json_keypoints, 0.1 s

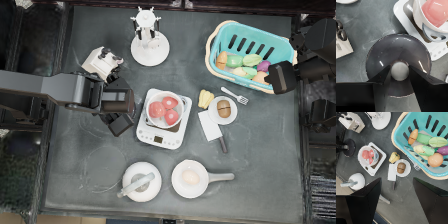R 52 -237 296, 11 47 -87, 39 -83 -40, 49. L 8 177 117, 13 -16 -98, -79 -62 0, 24. Camera -169 13 908, 21 1 -98, 3 -100 0
{"right": {"points": [39.4, -293.4, 400.5, 38.5, -208.1, 309.3, 65.5, -265.1, 281.8]}, "left": {"points": [-7.0, 196.6, 234.0, -8.8, 163.6, 116.6, 25.6, 190.5, 116.7]}}

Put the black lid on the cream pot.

{"right": {"points": [39.6, -293.3, 400.7, 38.8, -208.0, 309.5, 65.8, -265.2, 281.9]}, "left": {"points": [-6.2, 161.5, 276.8, -5.9, 130.0, 159.4, 24.2, 153.3, 159.4]}}
